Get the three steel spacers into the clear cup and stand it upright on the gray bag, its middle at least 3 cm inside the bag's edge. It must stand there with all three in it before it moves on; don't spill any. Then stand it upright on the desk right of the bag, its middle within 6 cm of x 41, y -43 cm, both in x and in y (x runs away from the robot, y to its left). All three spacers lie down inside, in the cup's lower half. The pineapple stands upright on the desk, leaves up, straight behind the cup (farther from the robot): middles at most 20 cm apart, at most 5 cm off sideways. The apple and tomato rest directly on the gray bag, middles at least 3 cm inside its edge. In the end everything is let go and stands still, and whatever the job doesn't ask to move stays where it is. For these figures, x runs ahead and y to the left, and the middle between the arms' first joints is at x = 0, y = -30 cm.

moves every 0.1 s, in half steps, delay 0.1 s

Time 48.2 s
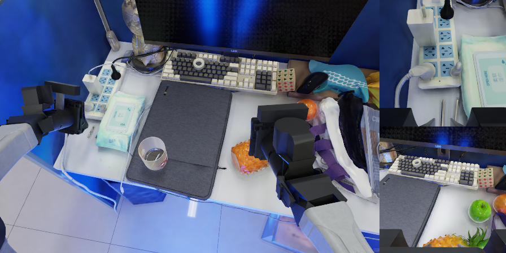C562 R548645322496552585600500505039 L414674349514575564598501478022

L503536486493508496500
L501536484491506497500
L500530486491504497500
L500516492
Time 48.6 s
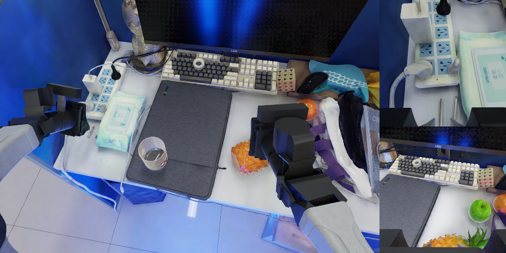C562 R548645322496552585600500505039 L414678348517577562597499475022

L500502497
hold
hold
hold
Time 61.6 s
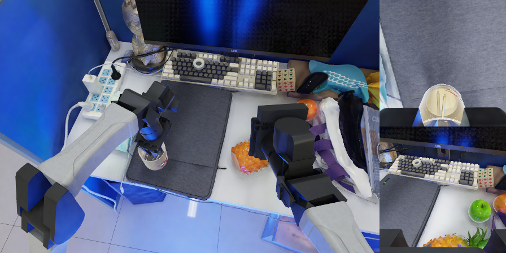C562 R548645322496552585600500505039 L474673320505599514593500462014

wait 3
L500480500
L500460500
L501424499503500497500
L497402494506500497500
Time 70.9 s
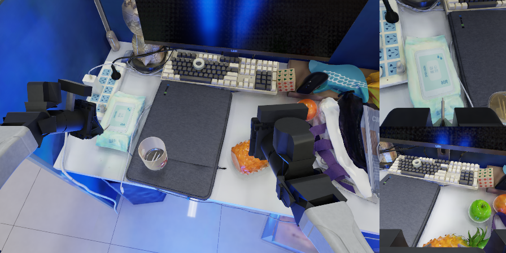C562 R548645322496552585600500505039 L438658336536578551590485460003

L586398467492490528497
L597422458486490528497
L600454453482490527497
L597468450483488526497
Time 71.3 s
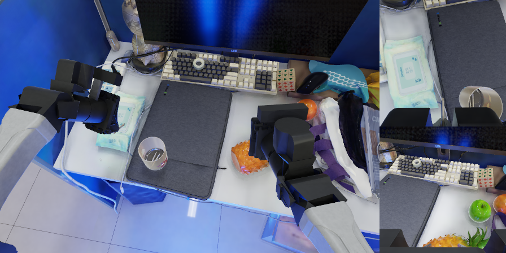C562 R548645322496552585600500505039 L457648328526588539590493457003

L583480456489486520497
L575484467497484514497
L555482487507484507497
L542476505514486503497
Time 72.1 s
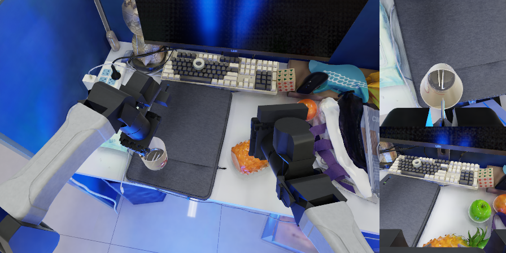C562 R548645322496552585600500505039 L471653313510598520592499460003

L519456547530494490497
L520458545530494490497
L522460544528496488497
L521468538525498489497
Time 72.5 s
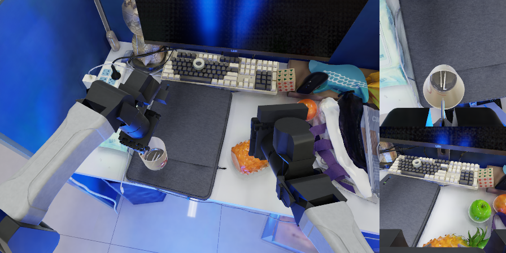C562 R548645322496552585600500505039 L471651315509597524593501462003

L520472531521500490497
L517474525518500490497
L511476517514500491497
L506480511510500493497
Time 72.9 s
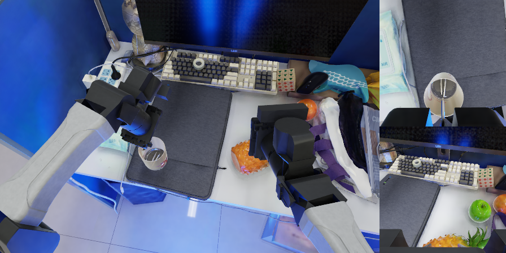C562 R548645322496552585600500505039 L473650319512595530593501463003

L503486506504500496497
hold
L499506499
L499510496
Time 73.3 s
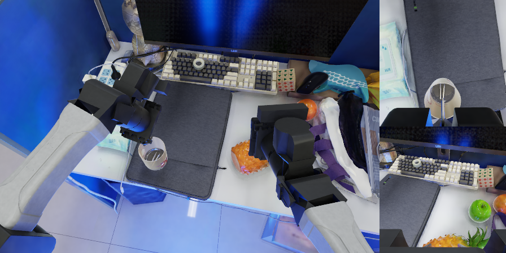C562 R548645322496552585600500505039 L474647320514593534593500463003

L499510496
L499510496
L497508494
L499508496
L499508496
L499508496
L499508496
L500526503487500504497
L503544508480502509497
L504566510475502511497
L501584501470502513497
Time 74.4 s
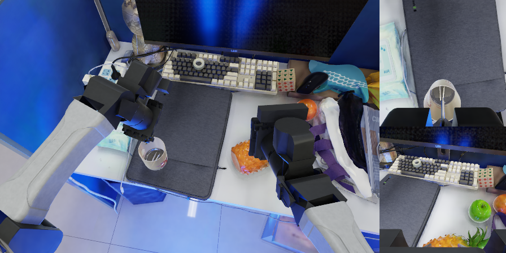C562 R548645322496552585600500505039 L475650322512594531593501463003

L494586492472502512497
L493578490476502507497
L494572492482500504497
L493576493484500504497
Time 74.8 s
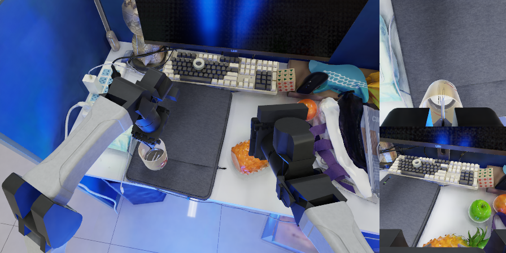C562 R548645322496552585600500505039 L475661321507598520593501463003

L496580496489502503497
L501578504493502499497
L504556510
L506536514
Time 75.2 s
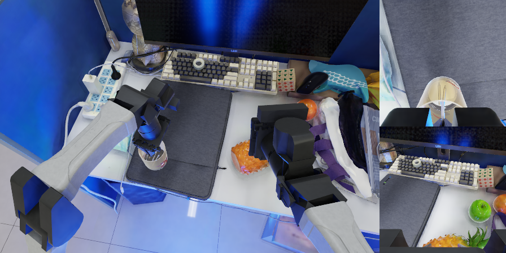C562 R548645322496552585600500505039 L473669319504599514593502463003

L507524516
L504524510
L501522507
L500524506
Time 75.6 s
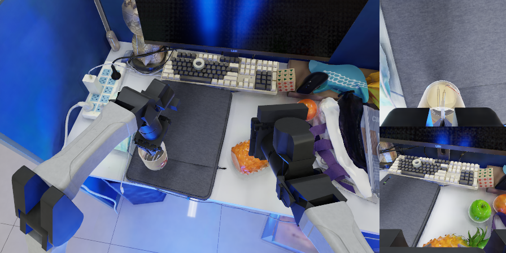C562 R548645322496552585600500505039 L474670320505599515593501463003

L500520506
L500514503
L501508501
hold
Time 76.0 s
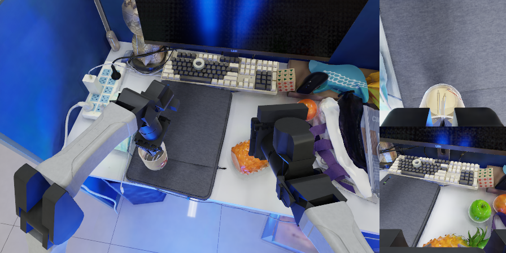C562 R548645322496552585600500505039 L474672321506599515593500463003

hold
hold
R514508508501500501535 L499500499499500501514
R530518518500502503535 L499500499499500501511
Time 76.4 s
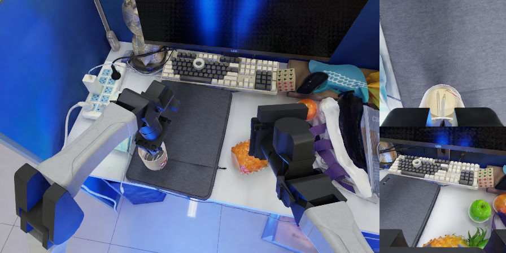C562 R548645322496552585600500505052 L474672321506599515593500462003

R560536536501504507522 L499500499499500501511
R585554553503506508500
R601570566503506511500 L500478500
R602576570504502513500 L500458500
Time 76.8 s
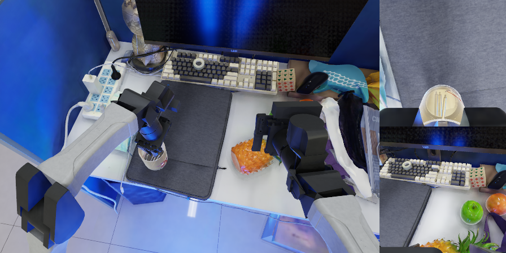C562 R561650328500552585600504498074 L474673321506599514593500462014

R590566569506500514500 L499420499504500499500
R581550569509498511500 L497388494508500497500
R557522562513496510500 L489366486520500491500
R539496558517494506500 L483354480532500487500
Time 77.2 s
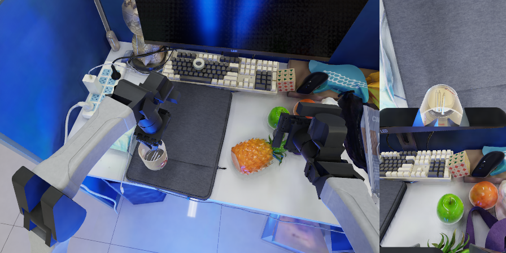C562 R576665335500556583599510493074 L476662324509598520593499462014

R517480542517492503500 L459370471534496488500
R506476534516492501500 L442380474540492488500
R500482525511494500500 L424410486542486488500
R502486521508496500500 L409438498541482490500
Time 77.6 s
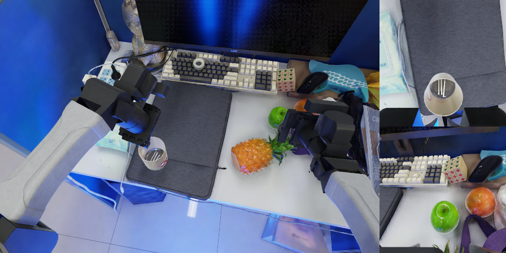C562 R578664338498552586599512495074 L469647316515594531593497463014

R504490518507496499500 L393452504541480493500
R504490518506496500500 L388450508545480494500
R506494514 L383446505549480493500
R506496508 L377442502551480494500
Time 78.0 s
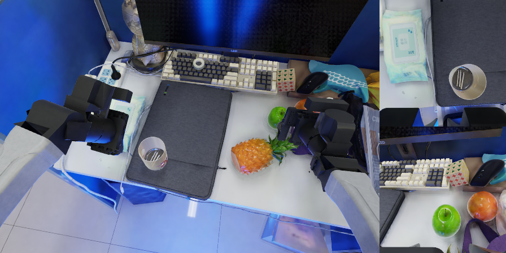C562 R578663340496550587599513497074 L451646313514589543596498473014

R503500503 L384448504548482494500
L394456505542484494500
L424470509532490496500
L451482510524496496500
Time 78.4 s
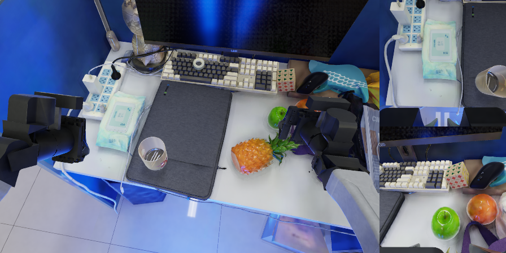C562 R578663340496549587599513497074 L431642312509581559599500486014

L480482509517500497500
L496480507514504497500
L501474504513502498500
L501476501513502498500
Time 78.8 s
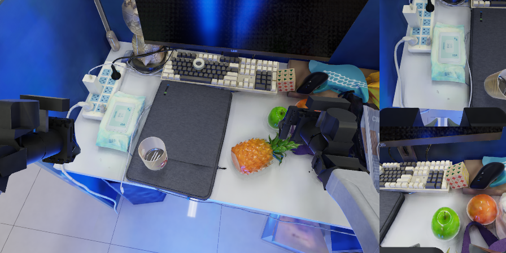C562 R578663340496549587599513497074 L429643313509579561599499486014

L500476500511500497500
L500476500510500499500
L500480497510500499500
L499486499507500499500
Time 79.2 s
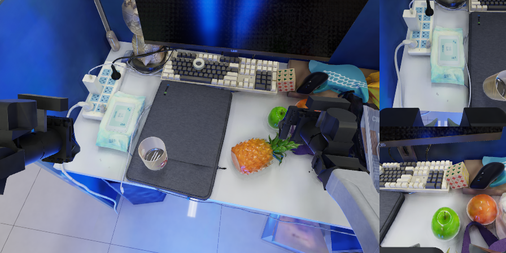C562 R578663340496549587599513497074 L429641313510577563599499485014

L499494499
hold
L500504500
L500506500
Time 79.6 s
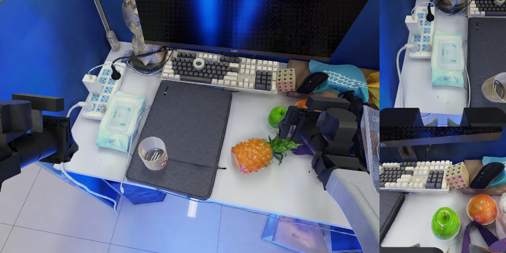C562 R578663340496549587599513497074 L429640313511575565599499485014

L500504500
L500504500
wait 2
R500514514
R499528530
R499546550
R500558559
R500548557
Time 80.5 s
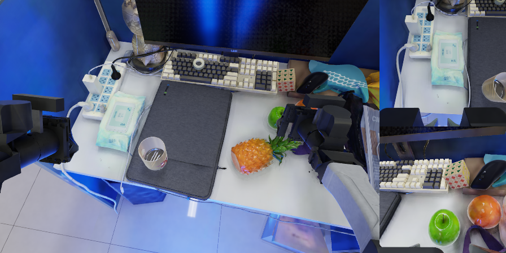C562 R579670346496551586599513497074 L429640313511575565599499485014

R498530548
R495512542507504499500
R497514537
R497512523
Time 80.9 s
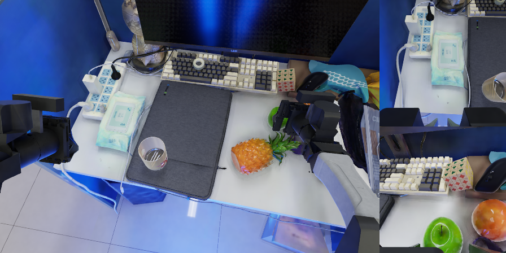C562 R579674354495549587599512498074 L429640313511575565599499485014

R499512510
R501508501
R503506500
R501506501
R503506500
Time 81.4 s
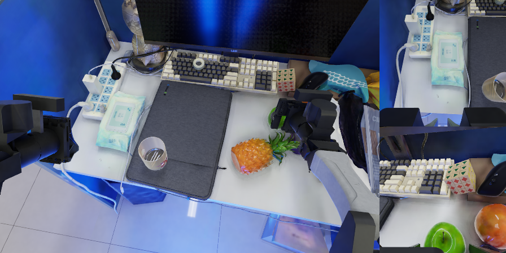C562 R578675355496548587599512498074 L429640313510575565599499485014

R501506501
R501506499
R501506499
R500506497
